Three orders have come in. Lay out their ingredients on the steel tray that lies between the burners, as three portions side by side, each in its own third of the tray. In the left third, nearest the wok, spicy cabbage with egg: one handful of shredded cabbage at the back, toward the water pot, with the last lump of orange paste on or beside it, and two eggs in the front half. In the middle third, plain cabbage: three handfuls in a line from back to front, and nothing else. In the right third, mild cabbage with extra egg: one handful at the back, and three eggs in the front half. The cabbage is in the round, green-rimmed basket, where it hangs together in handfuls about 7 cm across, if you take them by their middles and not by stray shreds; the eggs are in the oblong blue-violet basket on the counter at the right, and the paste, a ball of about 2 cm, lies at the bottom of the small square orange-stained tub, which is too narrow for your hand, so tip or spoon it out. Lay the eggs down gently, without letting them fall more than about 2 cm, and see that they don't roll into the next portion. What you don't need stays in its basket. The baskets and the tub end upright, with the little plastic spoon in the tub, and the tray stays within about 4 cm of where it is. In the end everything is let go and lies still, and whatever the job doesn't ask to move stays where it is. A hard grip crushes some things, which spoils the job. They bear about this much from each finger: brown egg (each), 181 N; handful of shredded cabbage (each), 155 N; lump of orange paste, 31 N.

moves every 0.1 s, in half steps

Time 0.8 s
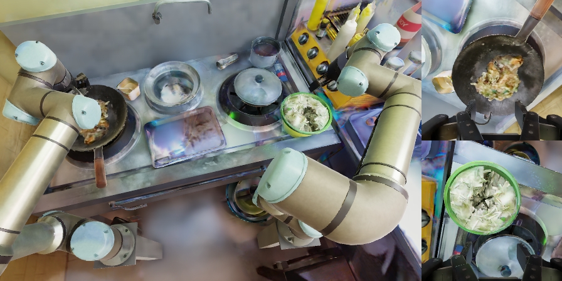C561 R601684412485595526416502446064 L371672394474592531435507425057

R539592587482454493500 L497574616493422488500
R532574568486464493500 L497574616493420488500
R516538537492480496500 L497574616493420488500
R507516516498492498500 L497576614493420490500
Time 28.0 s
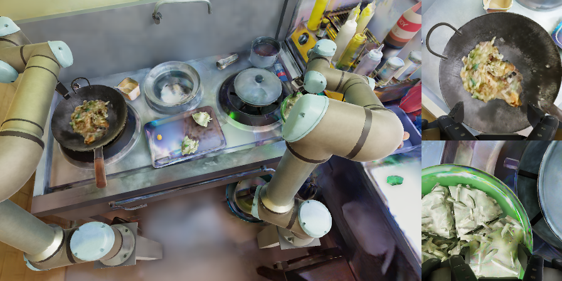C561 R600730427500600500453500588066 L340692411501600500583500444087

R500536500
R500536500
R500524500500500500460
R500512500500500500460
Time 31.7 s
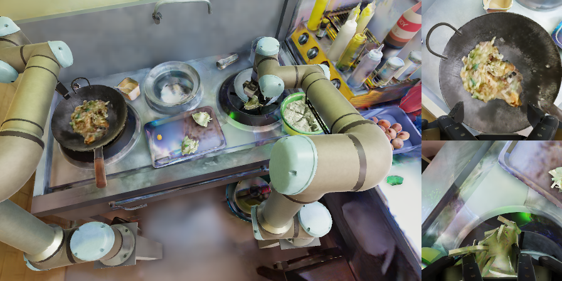C561 R541717415500600501421499561045 L340692411501600500583500444087

R348508470500470500490
R348506470500470500490
R348506468500470500490
R350506470500468500490
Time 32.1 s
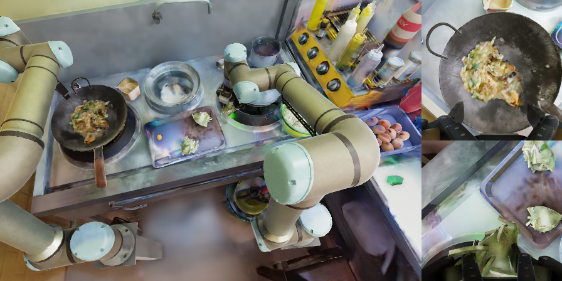C561 R513718409500600500410500545045 L340692411501600500583500444087

R348508470500468500490
R348510470500468500490
R348510470500470500490
R350520468500470500490
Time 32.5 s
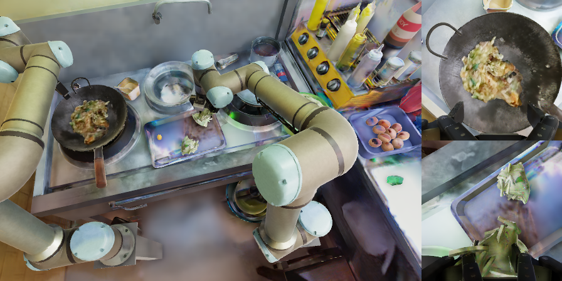C561 R486719404499600500403499526045 L340692411501600500583500444087

R352528469500470500490
R362556471500468498490
R373576476500470500490
R421614485500480500490
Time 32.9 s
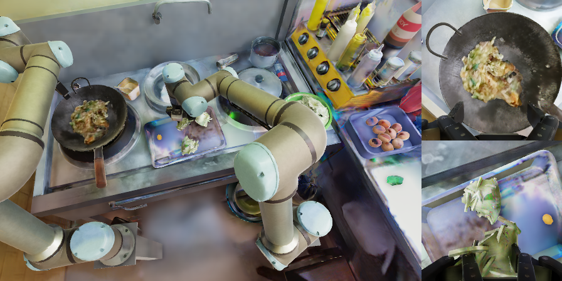C561 R462730399500600501400499508045 L340692411501600500583500444087

R460634491500492500490
R494626496
R498604498
R500570500
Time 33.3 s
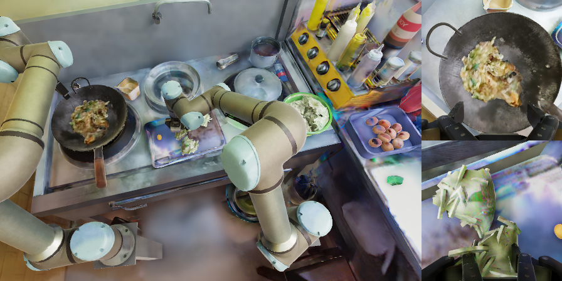C561 R459750398500600501400499506045 L340692411501600500583500444087

R500554500
R500526500
R502512498
R502502498
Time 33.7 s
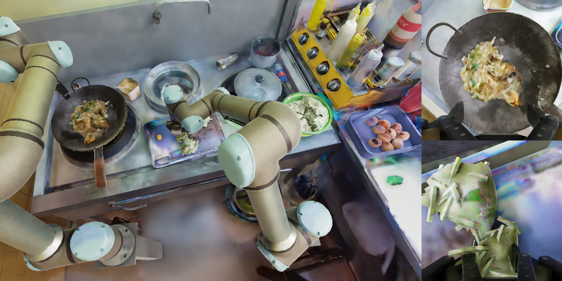C561 R459755398500600501400500506045 L340692411501600500583500444087

hold
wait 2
R500502500500500500516
R500502500500500500516
R500502500500500500516
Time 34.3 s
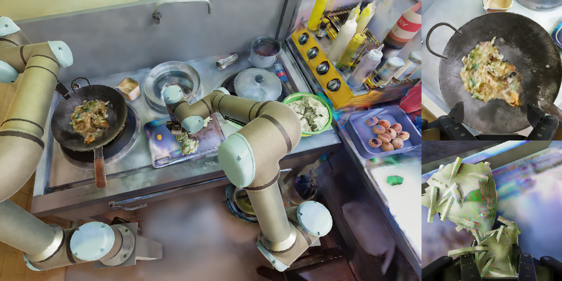C561 R459755398500600501400500506054 L340692411501600500583500444087

R500502500500500500513
R500482500
R500462500
R500414500
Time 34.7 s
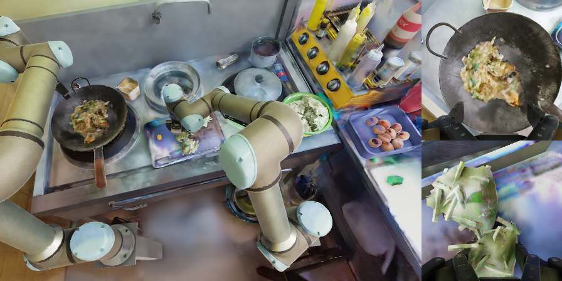C561 R460751398500600500400500506060 L340692411501600500583500444087

R498384502
R512356507500492500500
R528350508500482500500
R577374519500474500500
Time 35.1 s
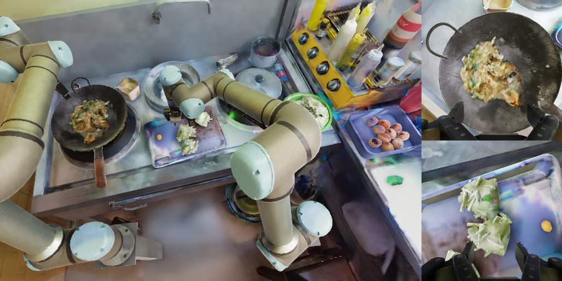C561 R463727399500600500400500499060 L340692411501600500583500444087

R615406525500472500500
R648446531500470500500
R652462532500468500500
R656480532500468500500
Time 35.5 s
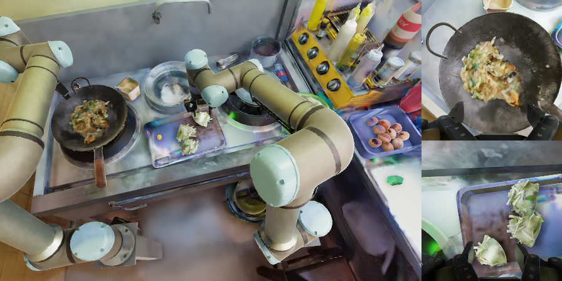C561 R488717404500600500402500480060 L340692411501600500583500444087

R658484534500470500500
R658488532502470500500
R658490532502470500500
R658490532502470500500
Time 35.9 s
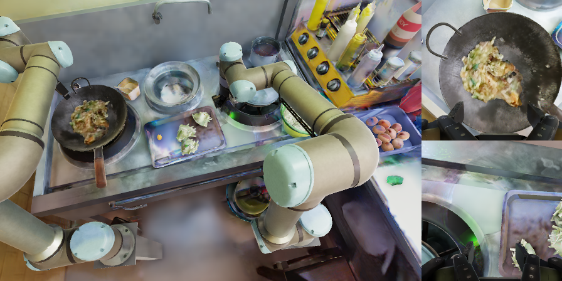C561 R517715410500600500408500462060 L340692411501600500583500444087

R658490534500470500500
R658490534500470500500
R658492532500468500500
R658492530500468500500
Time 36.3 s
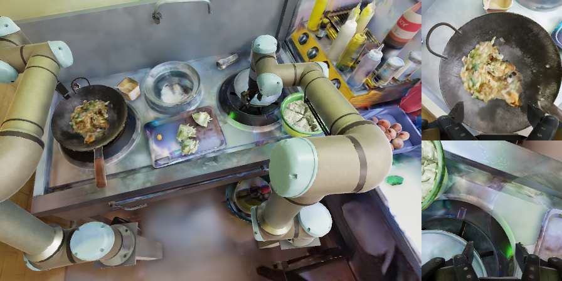C561 R546714416501600500417501445060 L340692411501600500583500444087

R658492530500468500500
R658492532500470500500
R658490532500470502500
R658490534500470502500
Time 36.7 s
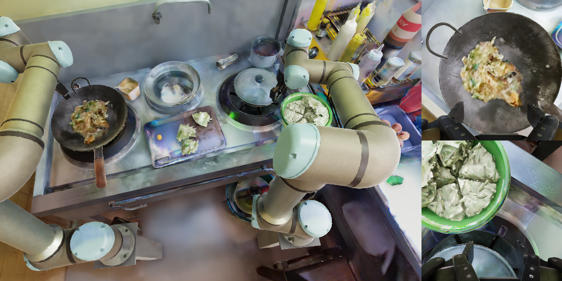C561 R575713421500600500429500430060 L340692411501600500583500444087

R658492534500470500500
R654492534500470500500
R654492532500470500500
R629492526500476500500
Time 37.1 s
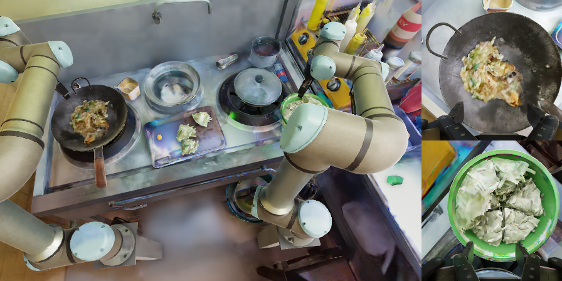C561 R602712427500600500443500418060 L340692411501600500583500444087

R601494522500480500500
R551496513500490500500
R524498506
hold
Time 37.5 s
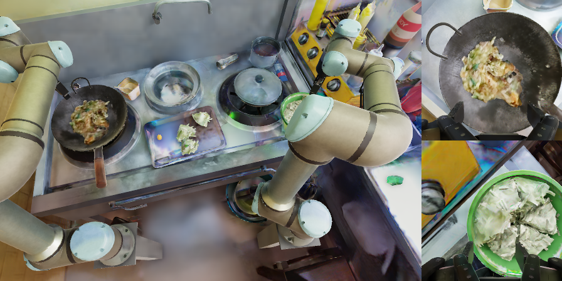C561 R612711429500600500449500414060 L340692411501600500583500444087

hold
R510522493502502500506
R523546483502504500506
R525576482502506500506
R519584487
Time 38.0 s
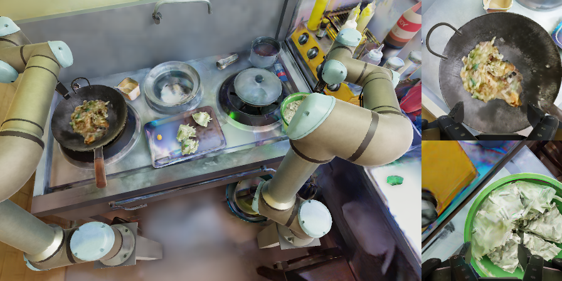C561 R615720427500600501447501415066 L340692411501600500583500444087

R508576495
R504554496
R500540500
R500538500
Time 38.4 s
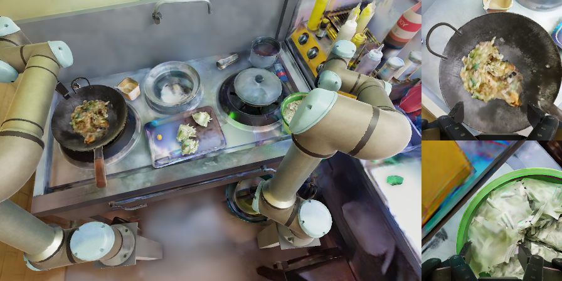C561 R616730426500600501446501416066 L340692411501600500583500444087

R500538500
R500536500
R500524500500502500460
R500510500500502500460
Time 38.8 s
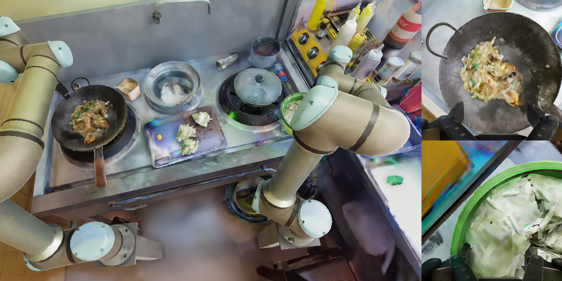C561 R616736426500600501446501416059 L340692411501600500583500444087

R500500500500502500460
R500500500500500500460
R500500500500500500460
R500500500500500500460
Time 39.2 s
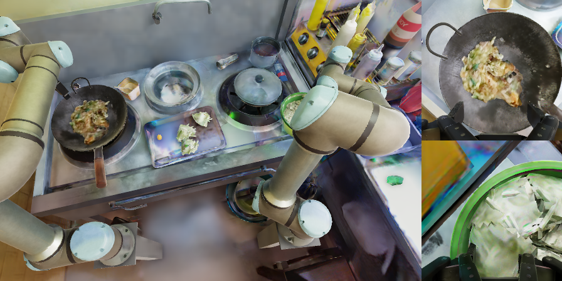C561 R616736426500600501446501416051 L340692411501600500583500444087

R500500500500500500460
hold
R500476500
R500454500
R500418502
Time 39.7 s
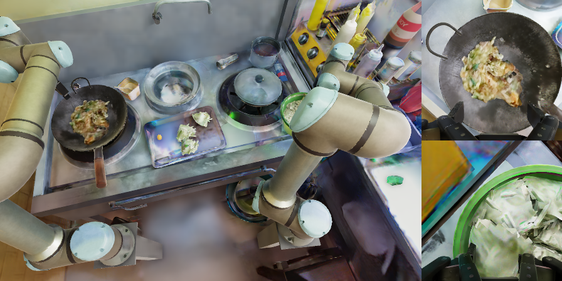C561 R616731426500600500446500416051 L340692411501600500583500444087

R500402502
R500404502
R500422502
R500458502
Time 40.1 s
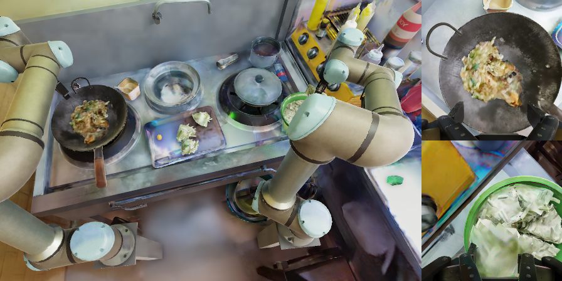C561 R616716426500600500446501416050 L340692411501600500583500444087

R500480502
hold
hold
R472498498500502500490
R444500496500506500490
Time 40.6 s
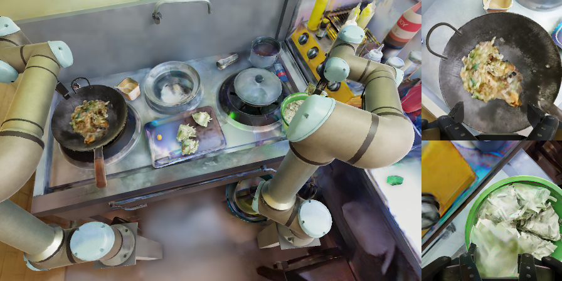C561 R614714426500600501445501416050 L340692411501600500583500444087

R394504493500510500490
R370506492500512500490
R346506490500514500490
R346506490500514500490
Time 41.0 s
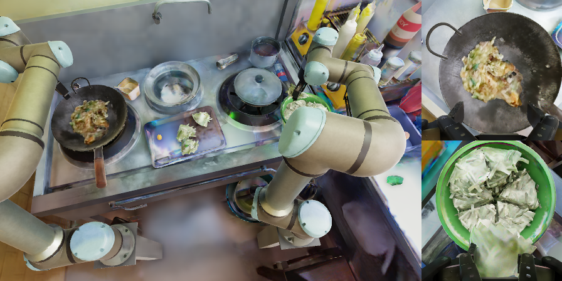C561 R590715425500600501439501421050 L340692411501600500583500444087

R344506490500514500490
R344506488500514500490
R344506488500514500490
R344508488500514500490
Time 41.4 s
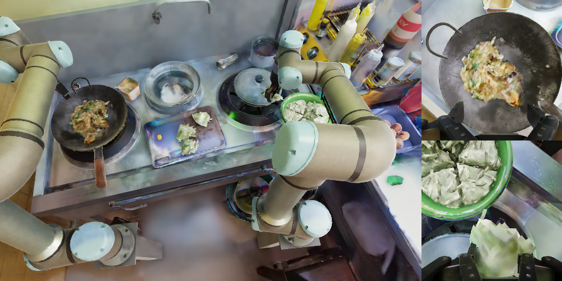C561 R562716423500600501432501427050 L340692411501600500583500444087

R344508490498514500490
R344506492500516500490
R344506492500516500490
R344508490500514500490
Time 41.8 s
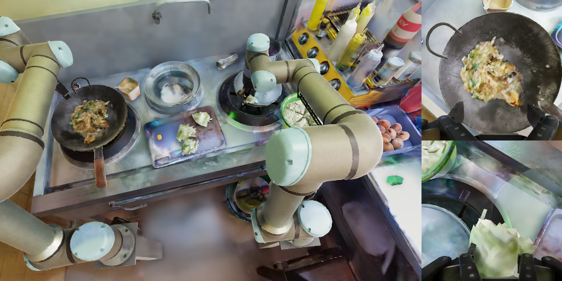C561 R533717421500600501425501434050 L340692411501600500583500444087

R344508492500514500490
R344508490498514500490
R344506490500516500490
R344508490498514500490
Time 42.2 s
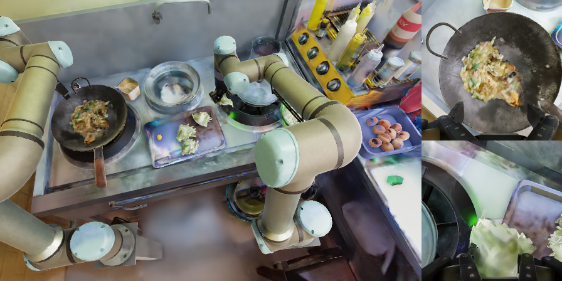C561 R505718420500600501419501441049 L340692411501600500583500444087

R344510490500514500490
R344512492500514500490
R344520490500514500490
R346526490500514500490
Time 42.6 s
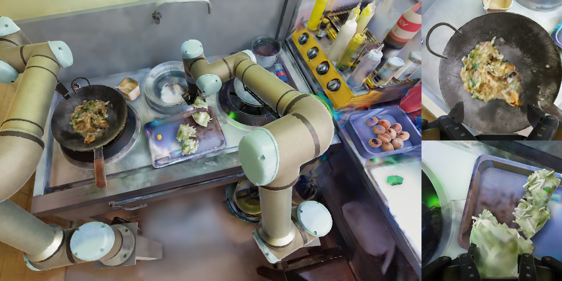C561 R477720418500600501415500448049 L340692411501600500583500444087

R354550491498514500490
R362568491500516500490
R410608494498510498490
R450634497
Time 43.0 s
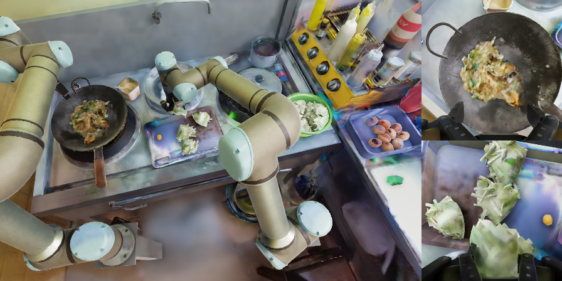C561 R455734417500600500411501455049 L340692411501600500583500444087

R490634499
R494614498
R500576498
R502558498
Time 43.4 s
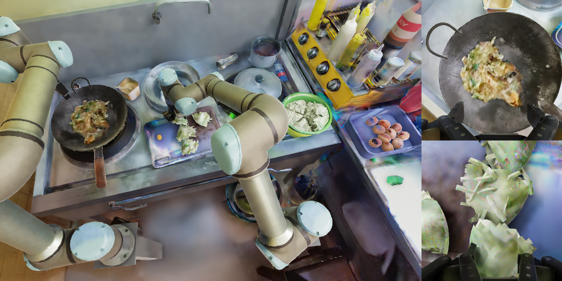C561 R454752417501600500411501455049 L340692411501600500583500444087

R502528498
R502516498
R502504500
R502504500
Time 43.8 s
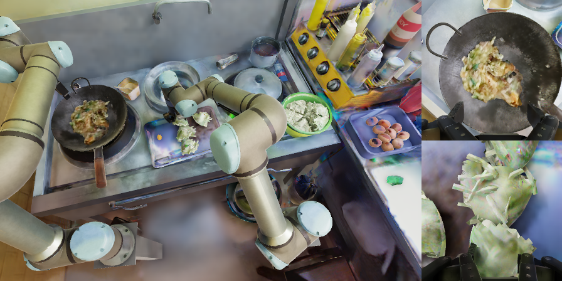C561 R454755417501600500411501455049 L340692411501600500583500444087

hold
hold
hold
R500502500500500500516
R500502500500500500516
